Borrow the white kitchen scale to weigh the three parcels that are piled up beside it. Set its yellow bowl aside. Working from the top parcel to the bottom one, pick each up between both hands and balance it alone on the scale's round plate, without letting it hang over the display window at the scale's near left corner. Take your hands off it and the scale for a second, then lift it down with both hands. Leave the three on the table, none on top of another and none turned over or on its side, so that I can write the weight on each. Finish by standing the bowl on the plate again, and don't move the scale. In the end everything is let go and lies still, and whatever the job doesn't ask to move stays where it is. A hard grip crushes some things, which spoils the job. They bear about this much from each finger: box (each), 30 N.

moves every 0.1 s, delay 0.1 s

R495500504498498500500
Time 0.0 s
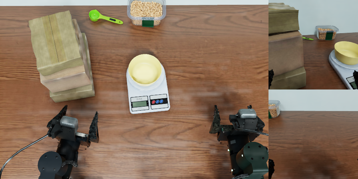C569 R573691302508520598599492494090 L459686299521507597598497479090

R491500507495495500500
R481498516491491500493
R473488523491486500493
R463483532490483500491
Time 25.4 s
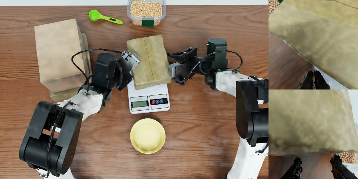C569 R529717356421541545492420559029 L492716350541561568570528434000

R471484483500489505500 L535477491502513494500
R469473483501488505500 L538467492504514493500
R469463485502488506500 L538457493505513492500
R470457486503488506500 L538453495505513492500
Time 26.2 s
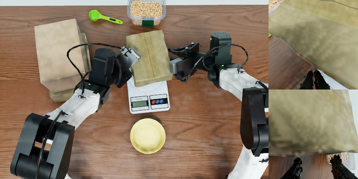C569 R529707355421541545491419558029 L492706349541560569570528434000

R470485488501489506500 L538480495503513493500
R470486488501489506500 L538480495503513493500
R470486488501489506500 L537480495503513493500
R470486487501489506500 L537480495503513493500
R470486487501489506500 L537480495503513493500
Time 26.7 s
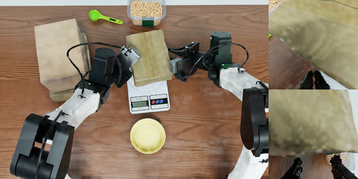C569 R529706355421541545491419559029 L492706349541560569570528434000

R470486487501489506500 L537480495503513493500
R470487487500489506500 L537481495502513493500
R476492485498490505500 L544488497500514492500
R482497482497491505500 L550496498497514490500
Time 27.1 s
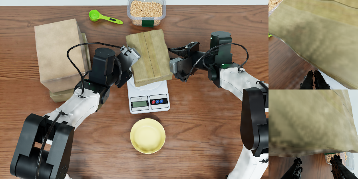C569 R529706355421541545491419558029 L492706349541560569570528434000

R495496484497494504500 L564496499494514486500
R505496484497497503500 L575497498491514483500
R516493487498500503500 L587494498487513479500
R523490492499501502500 L595491499485512476500
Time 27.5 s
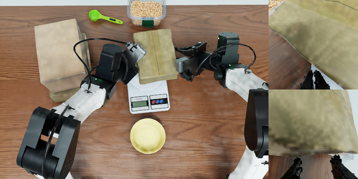C569 R536706355424542549494420560029 L499706352544560567571522433000

R526489500500502502500 L600491501483512474500
R526490507501503501500 L601493501481512473500
R522503514499504501500 L597496505479511473500
R519514520496504501500 L595499508478511472500
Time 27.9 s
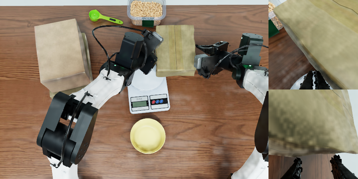C569 R555704358433544560501420560029 L517706360552560561575501434000

R510526526496504501500 L587507511477511473500
R504538528494504502500 L580517511476512474500
R492548527493503502500 L571526508477513477500
R482550526494502502500 L565529506479514477500
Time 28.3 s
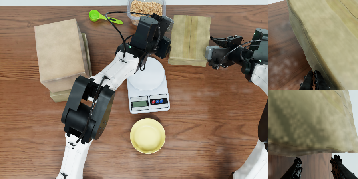C569 R568708368444546569506419559029 L531711373561559553576475441000

R473549521495500503500 L556527499483515480500
R466549515494498503500 L551527492486515482500
R463546507494495504500 L547523483490515486500
R462542502494494504500 L546519477493516488500
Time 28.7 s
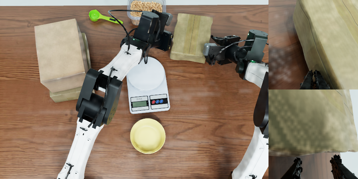C569 R571720376452548573509419559029 L535723383567558547574458448000

R463538497494493505500 L545516471494517490500
R463534494494492505500 L544516469495517491500
R461529493494490505500 L543513469496516491500
R460525492495489505500 L542512468496515492500
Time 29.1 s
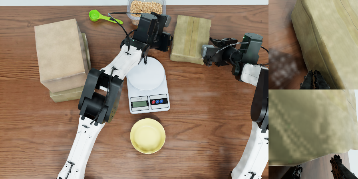C569 R572726377455549575511420559029 L536727384569556546572454448000

R459523492495489505500 L541513467495515493500
R459523491495489506500 L541513466494515494500
R459523491495489506500 L541513466494515494500
R458524491494489506500 L541513466494515494500
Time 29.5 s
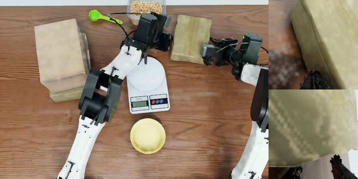C569 R572726378455548575511419558029 L536727384570555546571454448000

R458523490494489506500 L541513466495515494500
R459523490494489505500 L541513466495515494500
R459523490494489505500 L541513466494515494500
R459523490494489505500 L541513466494515494500
R464518493495490504500 L539510467495515494500
R469513495496492504500 L538507468495515495500
R482505499498496502500 L528500477497511496500
R495498502499500500500 L519492486498508497500
R506494503499502499500 L509485493499506497500
R518489504500504498500 L500478500501504497500
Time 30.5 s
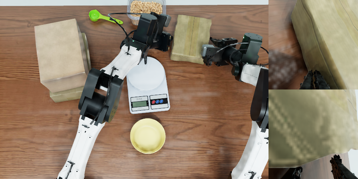C569 R572726377455549575511420559029 L536727384569556545572453448000

R522477504501503498500 L495464504503503497500
R525465505503503498500 L491452505504503497500
R517452505504500499500 L485444505505502498500
R506445504504498499500 L482442504506503498500
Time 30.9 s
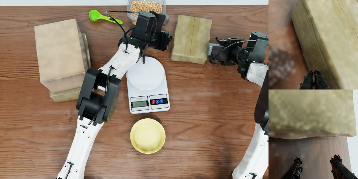C569 R578722376458551575513422561029 L533723383570557544571451449000

R485442502503494500500 L478445499507503500500
R471441500502492501500 L473453494506504502500
R456439498501491502506 L462456488506504504500
R442437496500489503506 L453454487507504504500
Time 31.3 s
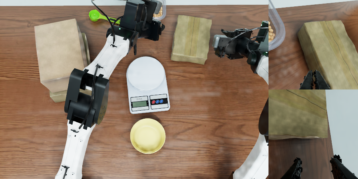C569 R576706374455552573511423562030 L524706384569555547572454448000

R433440494500489503507 L444450485508503504500
R431443494499491504500 L440447484509503504500
R427453493498492504506 L438450480509504505500
R425461492497493504505 L438454478509505505500
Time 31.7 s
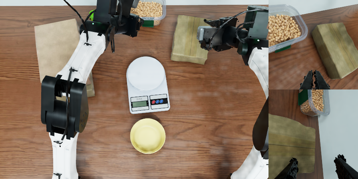C569 R554688371444552564505424565039 L503691380565556552576460448000

R423473492495494503506 L438460476508506505500
R422481492494495503500 L437463476508506504500
R421492494492495502506 L436466475509506504500
R420504495490495502505 L435467475510506504500
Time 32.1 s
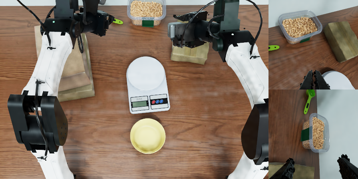C569 R527678366434552555499427568046 L478677373560557556579467448000

R419513496490495501507 L435468474511507505500
R419524495488495500505 L435469474512507505500
R418527493488495500506 L434477474513507505500
R418524494490494501500 L434482475513508505500
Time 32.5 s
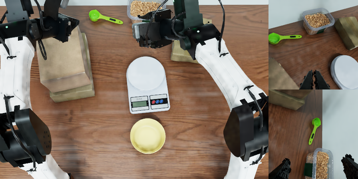C569 R499676362427552544493430571055 L452670364556558559581473449000

R423522493492494502507 L434499473511507505500
R428522493493493503506 L434512475511507506500
R441524496493493503507 L441521476511506506500
R450525498493493502500 L449531476509506506500
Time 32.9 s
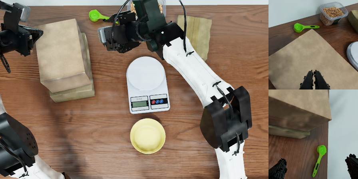C569 R474676359420550534488432572064 L425670355551557564584482449000

R464526499494494502505 L463533479507506505500
R473524499495495502500 L473530483507506505500
R481523499495496501500 L485525490506506502500
R484522499496496501500 L494520495504506500500
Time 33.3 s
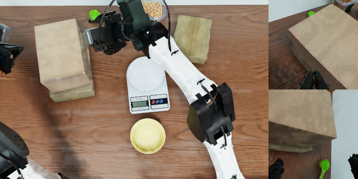C569 R464679359417548528486433573069 L410679347547557568585491448000

R487522498496497500500 L501512500503506499500
R488522498496498499500 L504510502502505498500
R489521499496499499500 L504510502501504497500
R489521499496499499500 L504510502501504496500
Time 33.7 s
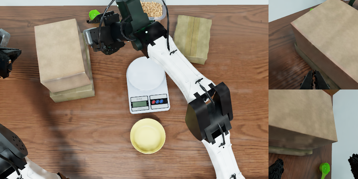C569 R463679359416547526485433573069 L408680345546557568584496446000

R490522499496499499500 L504509502501504496500
R490522499496499499500 L504509502501503495500
R492520499496499498500 L503509502500502496500
R495512499 L502507501499501497500
